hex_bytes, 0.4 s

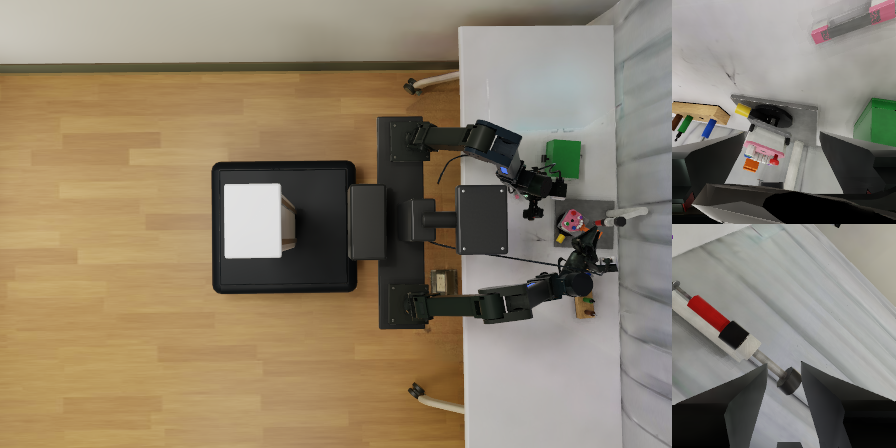R 759 1728 15, 54 13 83, -50 -75 44, 29. L 667 1897 108, 61 72 -34, 20 27 94, 75. Camera 1983, 2 100 2, 100 -2 0

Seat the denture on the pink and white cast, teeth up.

8B07A87E37618C7B6DAA48DA87672E643A9D62A1DC
